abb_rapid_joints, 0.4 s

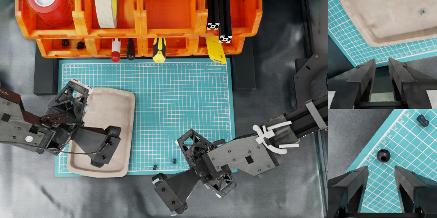R joints 25 18 17 0 55 -11, -167 -116 40, 0 -1 -100, 81 59 0, 28. L joints -22 1 31 23 66 -4, -41 167 97, 37 -4 -93, -81 48 -34, 12. Camera -176 -5 800, 18 -4 -98, -3 -100 3
T_ROB_R: MoveAbsJ [25.3,18.2,17.2,0.1,55.3,-10.8], vmax, fine, tool0;
T_ROB_R: g_MoveTo 28.4;
T_ROB_L: MoveAbsJ [-22.0,1.2,31.4,23.5,66.1,-4.4], vmax, fine, tool0;
T_ROB_L: g_MoveTo 11.9;

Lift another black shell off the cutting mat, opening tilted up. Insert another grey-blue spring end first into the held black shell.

T_ROB_R: g_MoveTo 27.8;
T_ROB_L: MoveAbsJ [-19.3,3.0,31.5,15.9,60.9,17.6], vmax, fine, tool0;
T_ROB_L: g_MoveTo 11.5;
